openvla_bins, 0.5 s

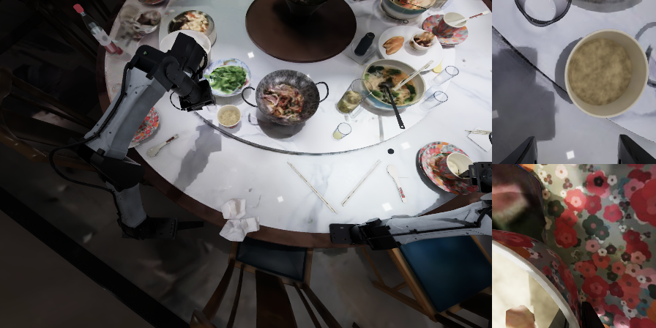R 809 54 647, 12 12 98, -2 99 -12, 7. L -141 -211 608, 20 1 98, 96 -23 -19, 45. Camera 718, -3 -31 -95

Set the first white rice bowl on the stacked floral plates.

129 132 139 127 129 129 5 128 128 128 128 128 128 119
